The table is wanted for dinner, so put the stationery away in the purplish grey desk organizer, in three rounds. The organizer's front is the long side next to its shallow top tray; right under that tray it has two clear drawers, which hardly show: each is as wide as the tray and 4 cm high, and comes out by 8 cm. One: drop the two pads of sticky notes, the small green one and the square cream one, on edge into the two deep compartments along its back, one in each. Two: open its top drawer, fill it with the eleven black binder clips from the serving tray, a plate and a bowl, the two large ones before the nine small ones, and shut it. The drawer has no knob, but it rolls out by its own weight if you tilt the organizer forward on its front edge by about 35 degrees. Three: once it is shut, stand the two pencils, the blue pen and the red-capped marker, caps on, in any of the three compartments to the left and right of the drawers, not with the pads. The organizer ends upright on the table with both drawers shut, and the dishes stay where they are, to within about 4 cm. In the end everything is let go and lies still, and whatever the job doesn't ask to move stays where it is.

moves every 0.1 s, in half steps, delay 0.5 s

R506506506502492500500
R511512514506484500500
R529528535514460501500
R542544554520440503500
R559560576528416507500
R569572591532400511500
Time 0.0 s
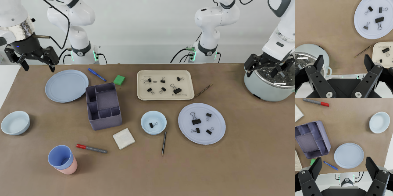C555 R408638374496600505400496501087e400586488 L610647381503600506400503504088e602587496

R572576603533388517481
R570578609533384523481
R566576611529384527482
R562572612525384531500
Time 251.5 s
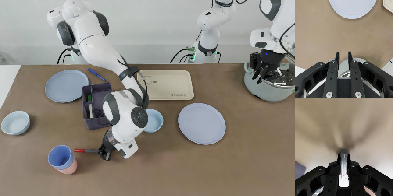C555 R452720332450586500501500400013e433638437 L611651380507600501453503588022e597586499

hold
R502482502
R502466502
R498426510500498494490
R493392518500496490490
R478372545503490476490
R478398553505490476490
R463396583507484462490
R464398613512478450490
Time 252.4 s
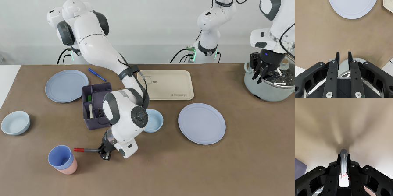C555 R452718332449586500501500400013e433637438 L611651380507600501453503588022e597586499

R461390637512472438490
R464382661517468431490
R467382675517466427490
R477392681519464427490
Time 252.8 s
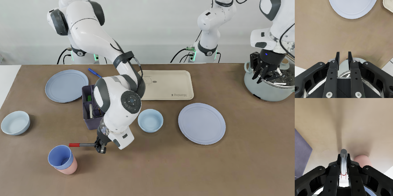C555 R451701333457590498504500400013e428624442 L611651380507600501453503588022e597586499

R485406678521464429490
R493424674525464431490
R501436668531464431490
R512452663535464431490
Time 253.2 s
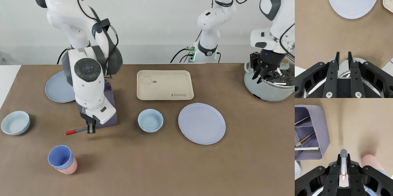C555 R447684347488599503518505402013e414603456 L611651380507600501453503588022e597586499

R518462657539466433490
R528490643538468439490
R537510632536470443490
R538534608532478455490
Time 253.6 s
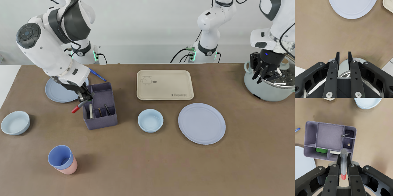C555 R446666371525595518539507408013e403590475 L610651380507600501453502588022e597586499

R535550587527482465490
R520554555519492479490
R511552530510496488490
R505536516506500494490
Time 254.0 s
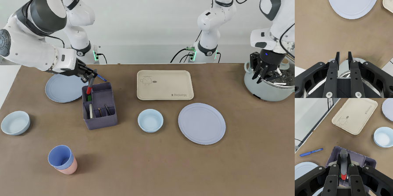C555 R449659393549576543559508420013e400588480 L610651380507600501453502588022e597586499

R504522510
R504514508
R504510508
R504526508
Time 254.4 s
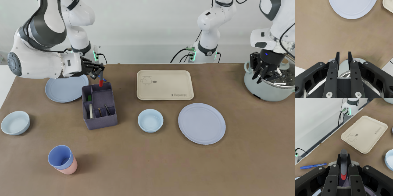C555 R454664405555561557568506427013e400588478 L610651380507600501453502588022e597586499

R504540508
R504564506
R504580502
R502592500
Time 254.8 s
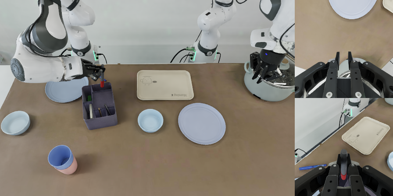C555 R454666406556559559569506428013e400589477 L610651380507600501453502588022e597586499

R502596500
R502596502
R502594502
R500578502
R500562504
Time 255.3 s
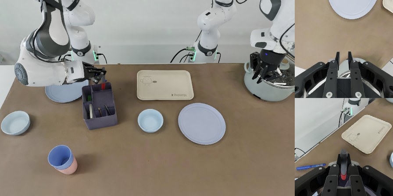C555 R454673407556558559569506428013e400589476 L610651380507600501453502588022e597586499

R500540502
R500526502
R500516502
R500514504
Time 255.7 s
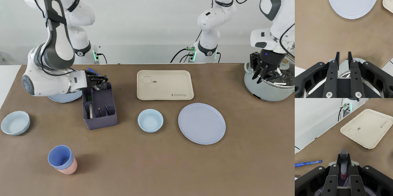C555 R454685406557558559569506427013e400591472 L610651380507600501453502588022e597586499

R500514504
R498512504
R498508504
R498504504
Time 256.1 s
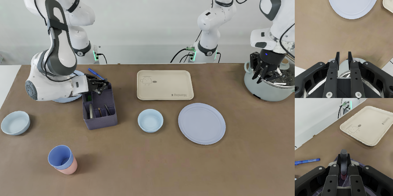C555 R454690406557557559569506427013e400592469 L610651380507600501453502588022e597586499

R498500504
R498498502
R498498502
R496498502
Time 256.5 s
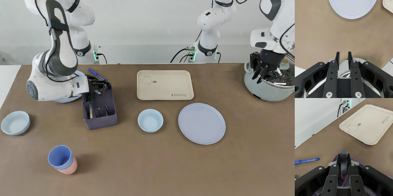C555 R455691406557558558568506427013e401592469 L610651380507600501453502588022e597586499

R496498502
R496498502
R496498502
hold
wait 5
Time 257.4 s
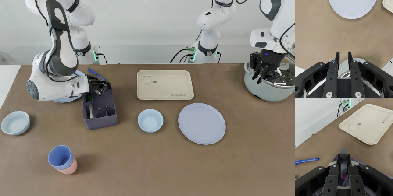C555 R455692407557558558568506427013e401592469 L610651380507600501453502588022e597586499

hold
R500500498500500500515
R498500500500502500515
R498500500500502500515
R498500500500500500507
R494482494
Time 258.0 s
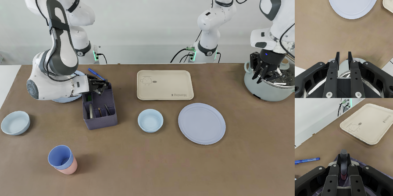C555 R454692407557558558568506427013e401592470 L610651380507600501453502588022e597586499

R488466490
R481436481500502502500
R473408475500502502500
R478416489491514516500
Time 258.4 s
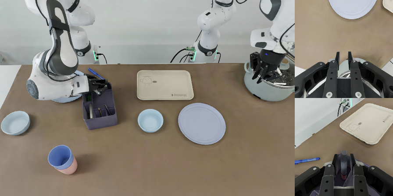C555 R454692407557559558568506427028e401592470 L610651380507600501453502588022e597586499

R488434508483526529500
R503458538474540547500
R514474565468548561500
R519488585465554569500
